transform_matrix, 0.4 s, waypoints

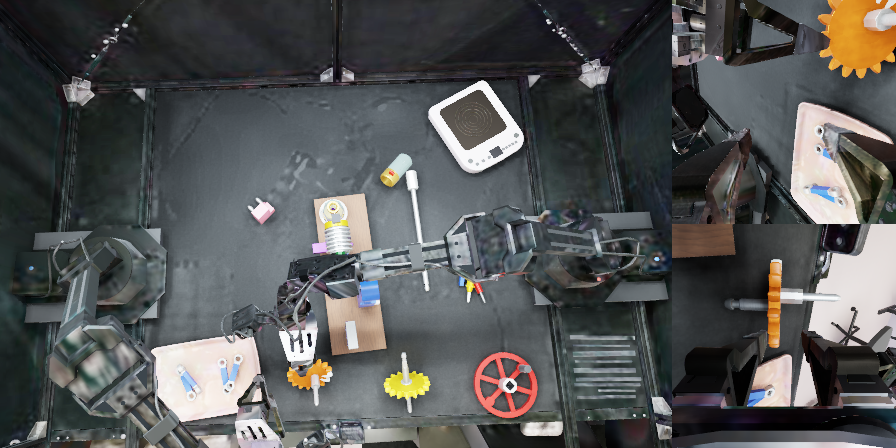R -189 91 80, -64 6 -77, -77 -10 63, 29. L -234 151 135, 80 -3 -60, -60 -16 -79, 53. Camera -158 24 1053, 23 -1 -97, -4 -100 0
right matrix: 0.040 -0.767 -0.640 -0.189 -0.993 -0.103 0.062 0.091 -0.113 0.633 -0.766 0.080; gripper: 0.029
left matrix: 0.074 -0.596 0.800 -0.234 -0.987 -0.157 -0.025 0.151 0.140 -0.788 -0.600 0.135; gripper: 0.053

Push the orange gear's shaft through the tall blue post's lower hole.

right matrix: 0.030 -0.773 -0.634 -0.197 -0.995 -0.084 0.056 0.095 -0.097 0.629 -0.771 0.057
left matrix: 0.074 -0.596 0.800 -0.234 -0.988 -0.156 -0.024 0.151 0.139 -0.788 -0.600 0.135; gripper: 0.055
